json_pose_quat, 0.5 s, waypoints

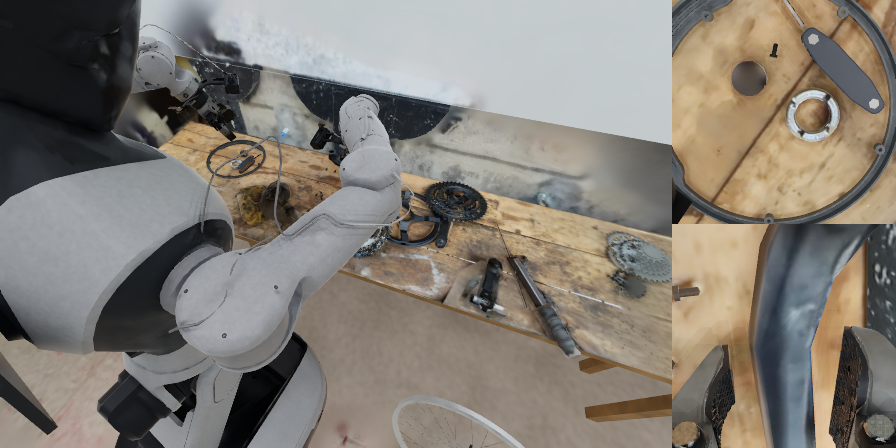R 607 -26 20, 26 29 -92, 95 10 30, 42. L 437 307 130, 38 -32 -87, -64 -77 0, 89. Camera -41 -411 658, 51 34 -79, 55 -83 -1
{"right": {"position": [0.607, -0.026, 0.020], "rotation": [0.002, 0.641, 0.742, 0.199], "gripper": 0.042}, "left": {"position": [0.437, 0.307, 0.130], "rotation": [0.088, 0.908, -0.331, 0.243], "gripper": 0.089}}

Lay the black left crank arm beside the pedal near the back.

{"right": {"position": [0.583, -0.037, 0.133], "rotation": [-0.057, 0.706, 0.641, 0.297], "gripper": 0.090}, "left": {"position": [0.437, 0.307, 0.129], "gripper": 0.090}}
